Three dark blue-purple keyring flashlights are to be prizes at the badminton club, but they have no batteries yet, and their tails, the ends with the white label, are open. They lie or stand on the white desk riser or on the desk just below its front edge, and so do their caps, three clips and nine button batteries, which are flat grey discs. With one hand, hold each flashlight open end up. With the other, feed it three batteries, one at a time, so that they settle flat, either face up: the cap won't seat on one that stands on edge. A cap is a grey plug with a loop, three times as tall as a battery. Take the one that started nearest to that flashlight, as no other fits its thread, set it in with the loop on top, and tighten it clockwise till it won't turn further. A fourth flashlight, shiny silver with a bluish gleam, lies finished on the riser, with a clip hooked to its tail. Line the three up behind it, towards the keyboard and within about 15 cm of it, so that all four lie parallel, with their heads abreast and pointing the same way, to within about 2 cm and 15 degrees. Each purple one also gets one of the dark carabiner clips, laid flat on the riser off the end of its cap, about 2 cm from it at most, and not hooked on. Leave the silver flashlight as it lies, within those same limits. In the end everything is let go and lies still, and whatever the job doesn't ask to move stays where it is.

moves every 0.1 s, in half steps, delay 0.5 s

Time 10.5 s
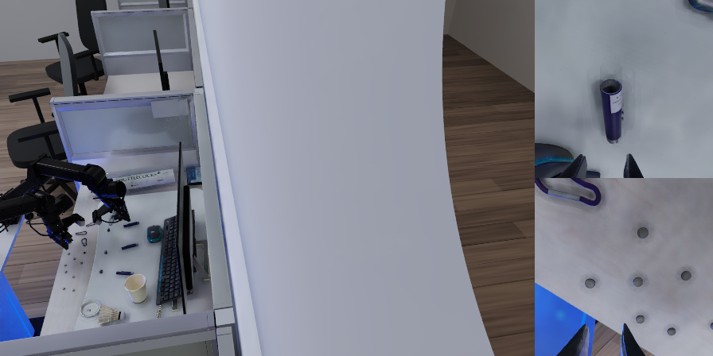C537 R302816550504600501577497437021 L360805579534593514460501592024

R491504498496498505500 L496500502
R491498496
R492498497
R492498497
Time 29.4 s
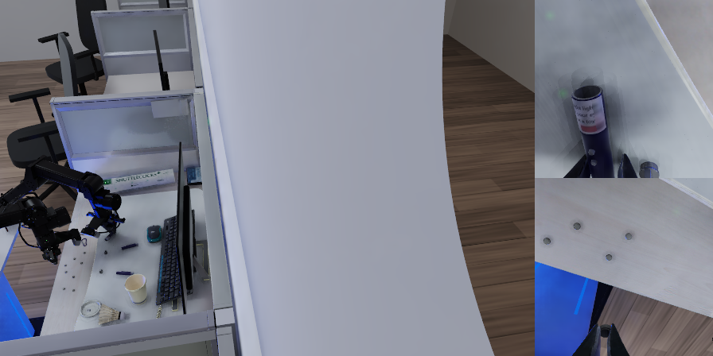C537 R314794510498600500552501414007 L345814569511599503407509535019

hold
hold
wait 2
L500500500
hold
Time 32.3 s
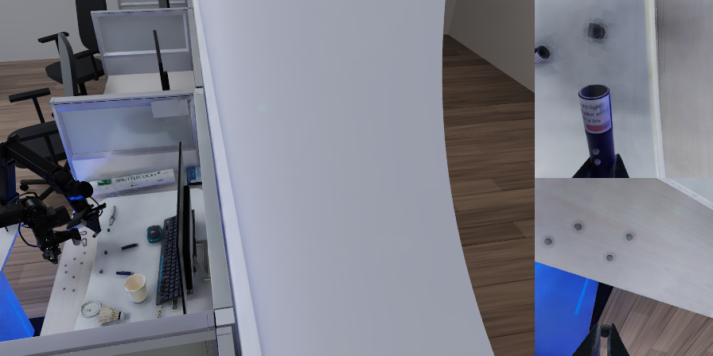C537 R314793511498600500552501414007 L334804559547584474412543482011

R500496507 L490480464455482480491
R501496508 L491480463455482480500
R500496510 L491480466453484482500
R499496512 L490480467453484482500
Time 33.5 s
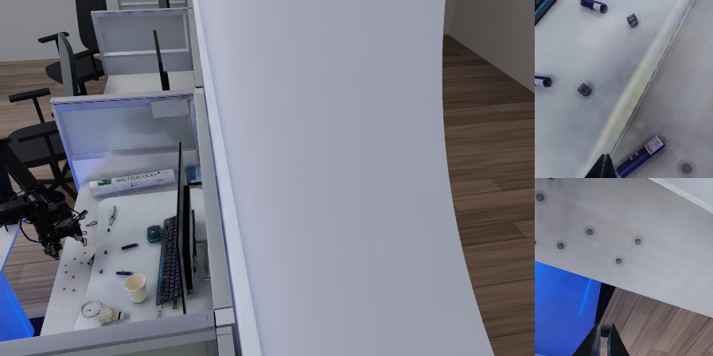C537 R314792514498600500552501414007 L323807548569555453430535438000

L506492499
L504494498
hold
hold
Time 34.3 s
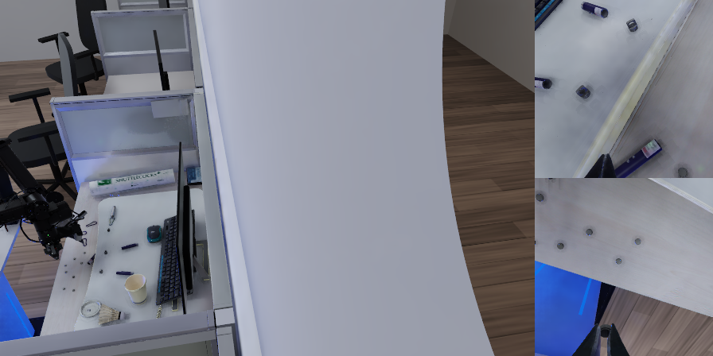C537 R314792514498600500552501414007 L324805547571552453432536436000

hold
R501502476 L497500498516506502520
R502504451 L496498495530512503520
R504504432 L492510494540516508514
R506502429 L490522497541518509500
R506502456 L490522500528512506500
R503502470504496498494 L489526501530514508500
R503502467 L494524498535518507500
R502500464 L494526498540522510500
R502500474 L492530501541522512500
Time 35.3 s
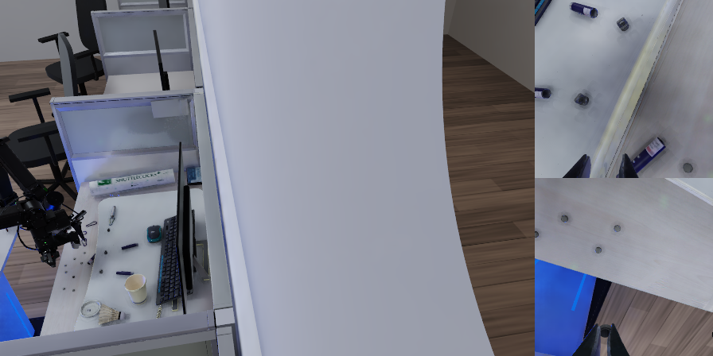C537 R314793503497600499550501413007 L325804545566562458426545450020

R501500488 L492530504540524513500
L492530504539524512500
L494530505537526514500
L494528505537528514500
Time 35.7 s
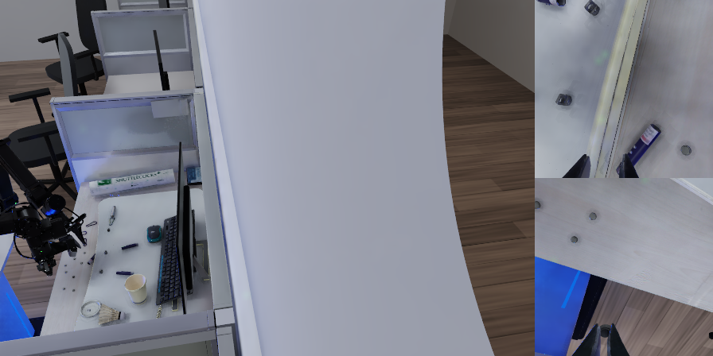C537 R315794495497600500550501414007 L324807544560572464420550467020

L492526507533526516500
L491524506532524514500
L490522507526520512500
L490520507525520514500
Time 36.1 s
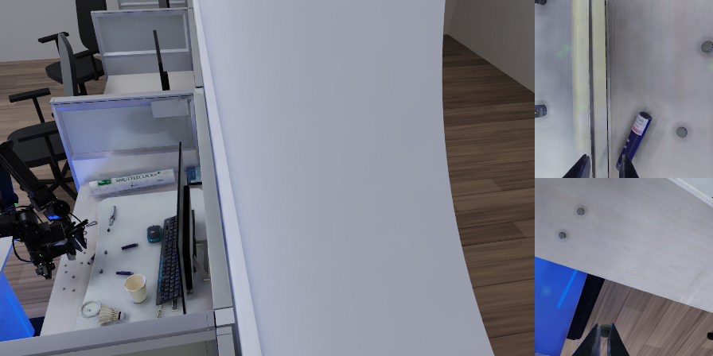C537 R315794494497600500551501414007 L325812543551582474414550490020

L492520507523522515500
L492518507522520514500
L490514507514512511500
L490506507508506506500
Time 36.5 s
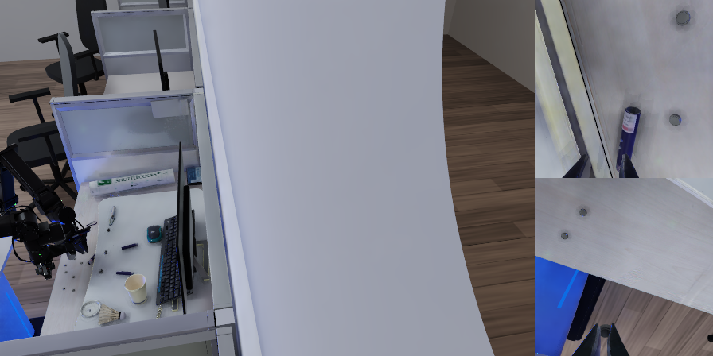C537 R315794494498600501552502414007 L325815543542589483411544512020

L491504506
L492504504
L492502504
L492504504
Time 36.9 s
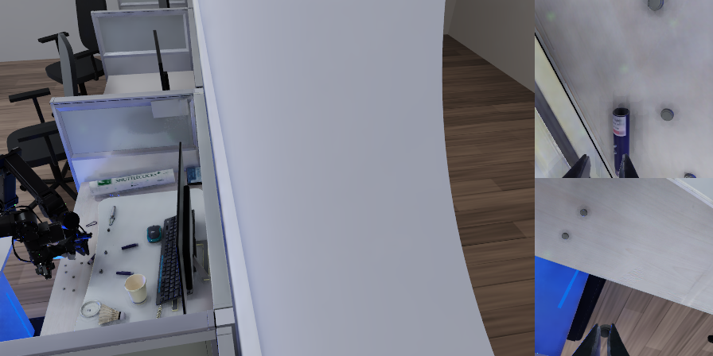C537 R315794494498600501552502414007 L326818543535593489410536525020

L495502504
L496502502
hold
hold
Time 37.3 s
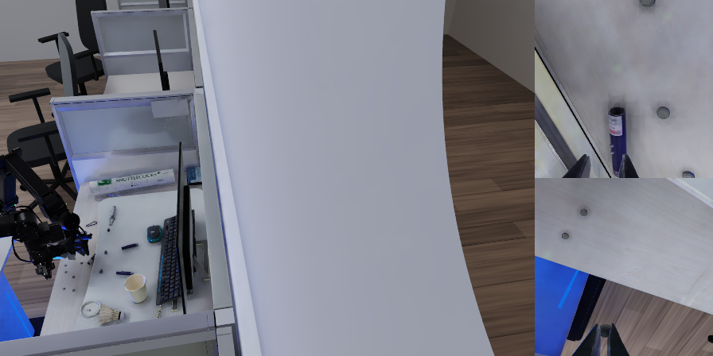C537 R315794494498600501552502414007 L325818543534593489410536526020

hold
L504514501
L510526500
L513530500500502500500
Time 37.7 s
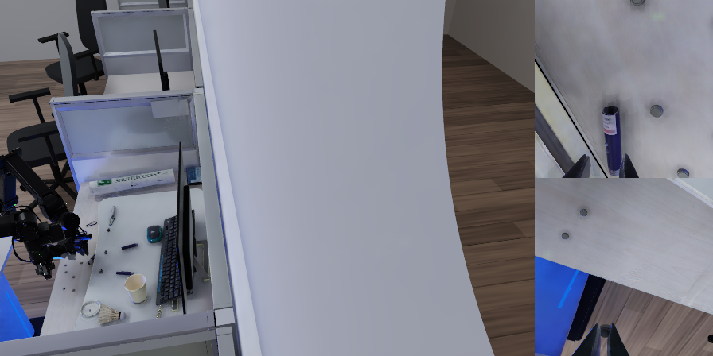C537 R315794494498600501552502414007 L325818543533594490410535527020

L512526501
L508514499
L507512498
L507514498
L508516499
L507516500
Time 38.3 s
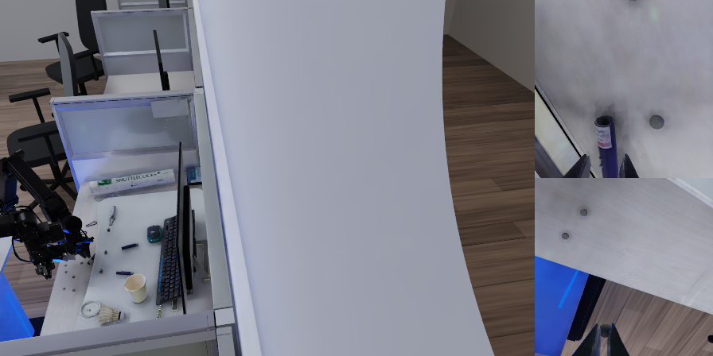C537 R315794494498600501552502414007 L326823543533594491410534528020

L507512498
L507512498
L504508498
L504504498
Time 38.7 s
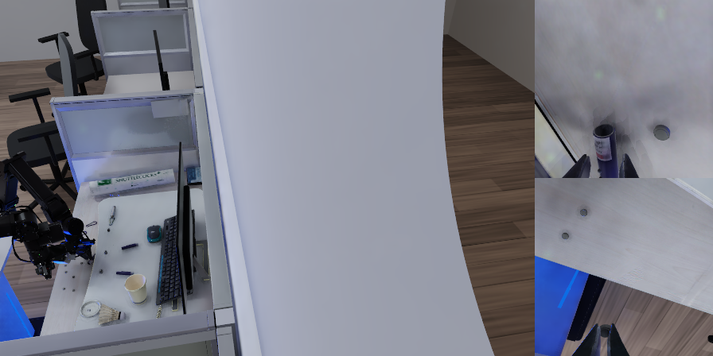C537 R315794494498600501552502414007 L327825543533594491410534528020

L503504500
L503504500
L501504498
L501504498
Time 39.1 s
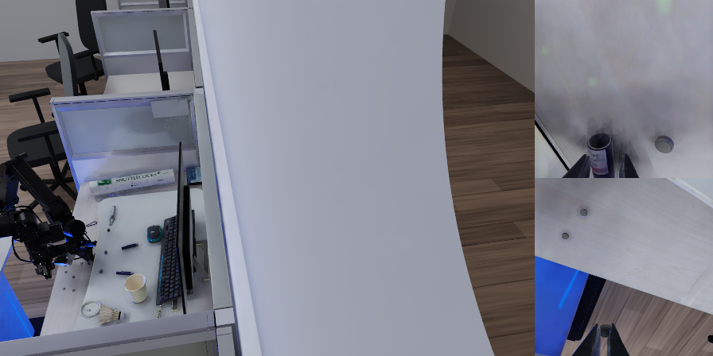C537 R315794494498600501552502414007 L328827543533594491410534528020

hold
hold
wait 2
L500502500500500500480
L500502500500500500480
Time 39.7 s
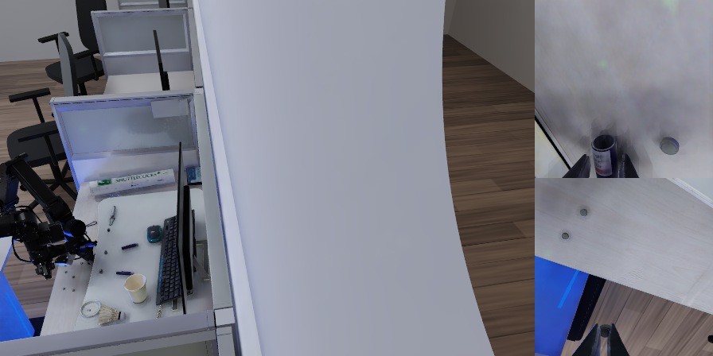C537 R315794494498600501552502414007 L328827543534594490411535528020

L499500502500500500489
L499500502500500500489
L499500502500500500489
hold
hold
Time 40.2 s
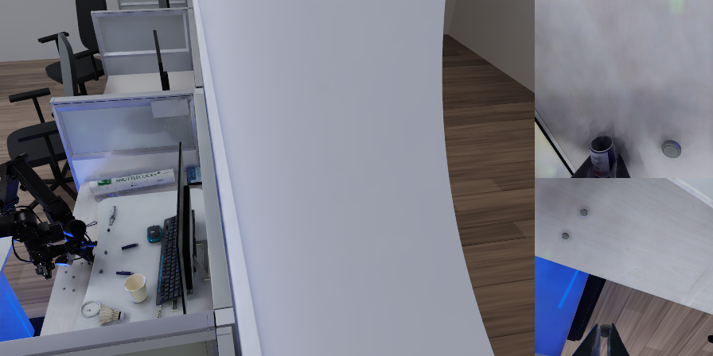C537 R315794494498600501552502414007 L328827543534594490411535528012

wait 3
R494498488 L496494502
R490496477 L494486501
R491494476 L487488487507508510490
R491494478 L482490474511514519490
R494498488 L481492463512520524490
R495500496 L478496463513520525490
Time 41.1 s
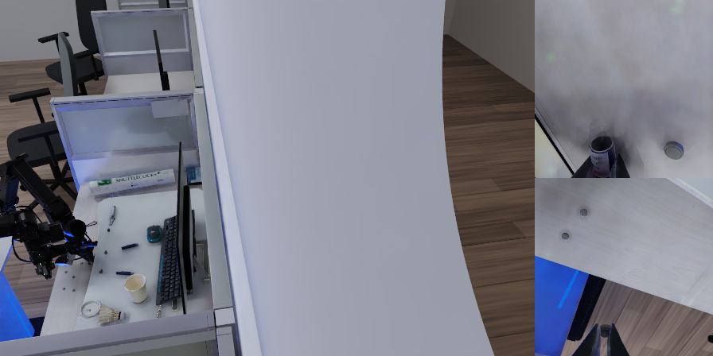C537 R314794494497600501552502414007 L328827543534593489411536528012

L477496467513520525490
L479494469512520524490
L483494479507514518490
L485494483505512514490
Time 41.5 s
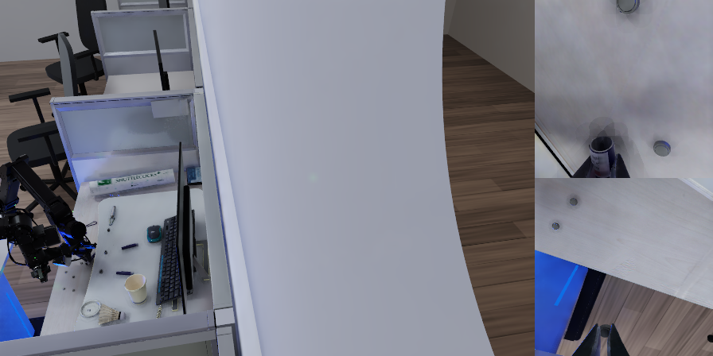C537 R313792489498600501551502414007 L326826539523597493410524535012

L491492483504510511490
L490492480504510511490
L487494480504510511490
L490494487501508508490
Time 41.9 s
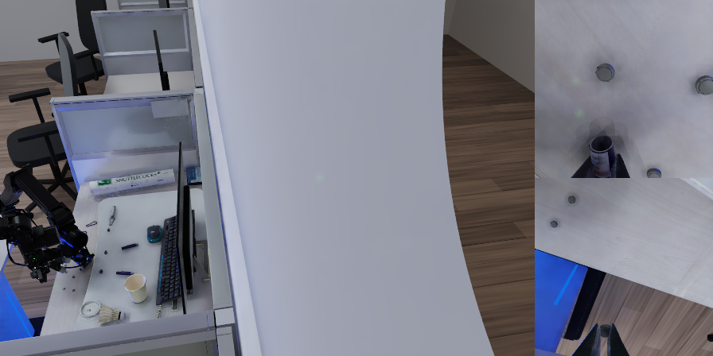C537 R313792489498600501551502414007 L322826534507600498412507546012

L493500492500506503490
L499502494
L504504495
L505502494
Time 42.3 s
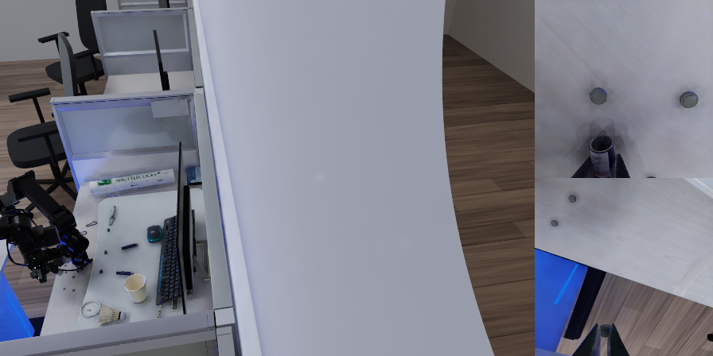C537 R313792489498600501552502414007 L321826531500600501414499551012

L505500494
L505500494
L505500494
L505500494
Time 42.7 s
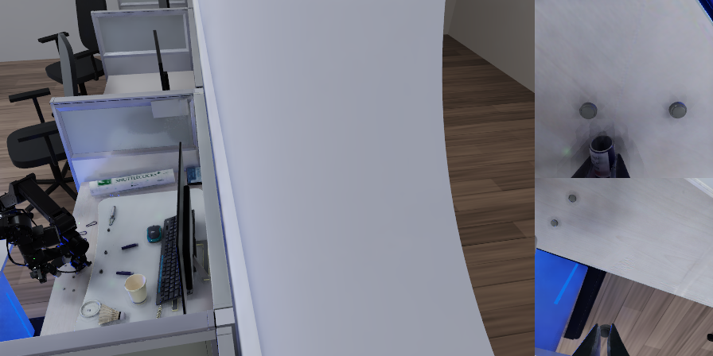C537 R313792489498600501552502414007 L320827531497600502415497553012

L505500494
L505500494
L504500495
L504500495
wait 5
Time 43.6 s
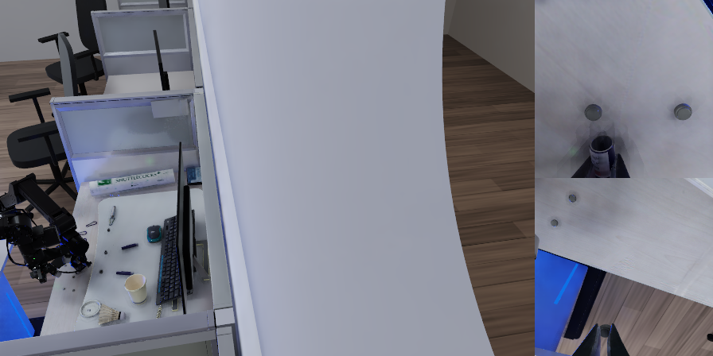C537 R313792489498600501552502414007 L320827530498600501415498553012

L499500502502500501514
L499500502502500501508
hold
L499494502
L499496502
hold
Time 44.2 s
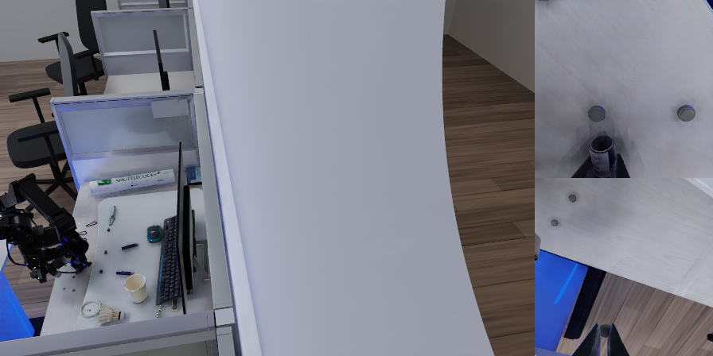C537 R313792489498600501552502414007 L320827530499600501415498553014

hold
L509496512502500497500
L516496522505500496500
L518496526505500496500
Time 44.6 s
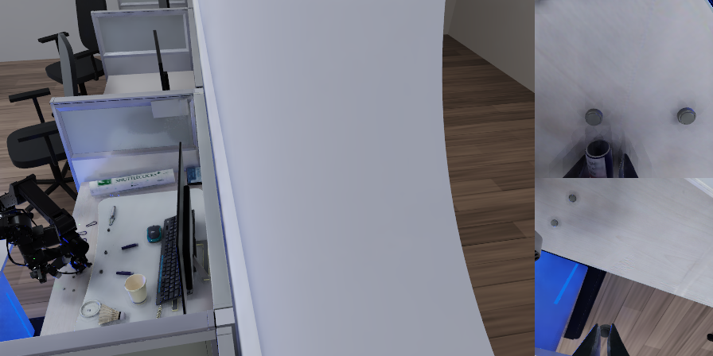C537 R313792489498600501552502414007 L320828530498600502415497553020

L513496520
L510498513502500497500
L509498512
L511498516502500497500
L512496517504500495500
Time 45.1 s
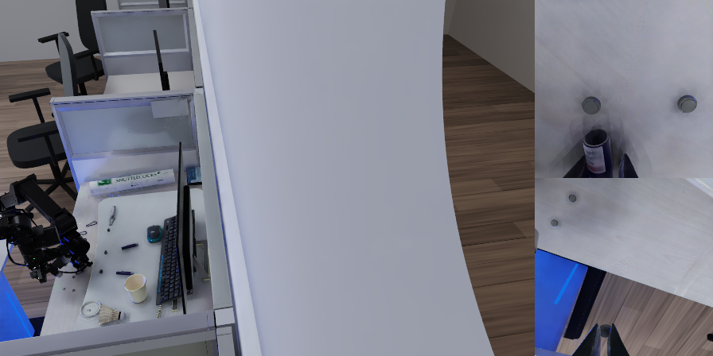C537 R313792489498600501552502414007 L322828533499600504415497553020

L512496514
L508500509
L505506504
L503504502
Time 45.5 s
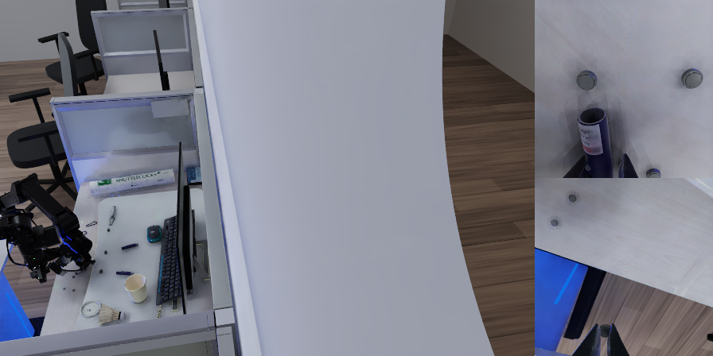C537 R313792489498600501552502414007 L323828535500600506416497553020

L504504501
L503504502
L503504502
L504504501
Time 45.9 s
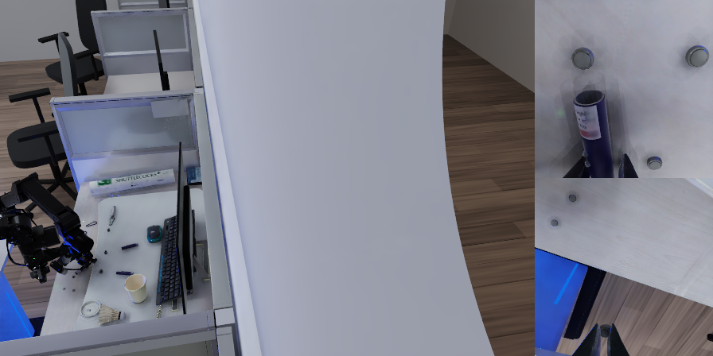C537 R313792489498600501552502414007 L324828537501600507416497554019

L504504501
L503504502
L502504501
L503502500500498500481
L503502500500498500481
L500504503502500501490
L499502502502500501490
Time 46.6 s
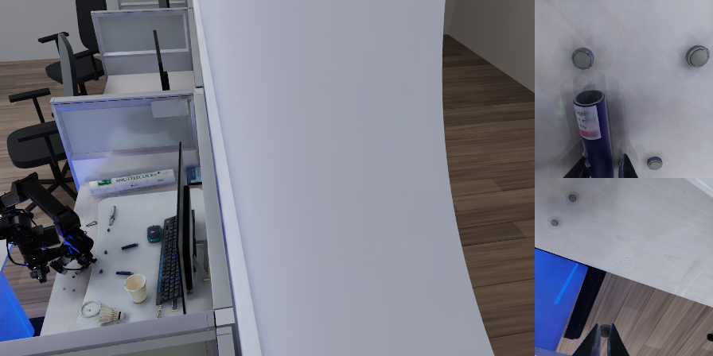C537 R313792489498600501552502414007 L324828537502600507416498554019

L499502502502500501490
hold
hold
hold
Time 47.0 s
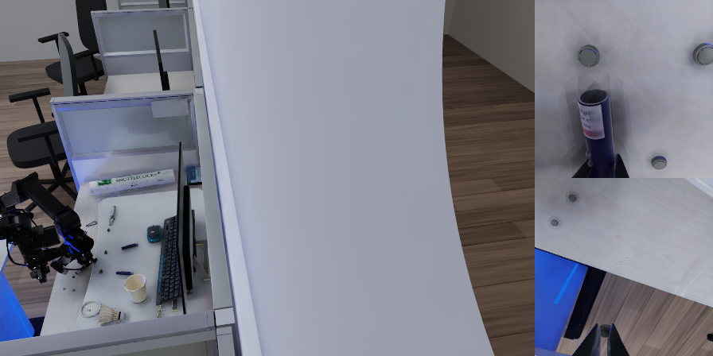C537 R313792489498600501552502414007 L325828536502600507416498554011

hold
L497490500
L496478499
L492462497
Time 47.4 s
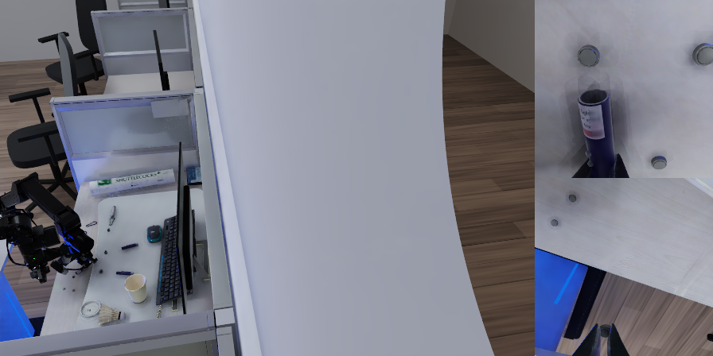C537 R313792489498600501552502414007 L325828536502600507416498554011

L493448490
L493462490
L495480494
L497488498
L500488497
L500488497
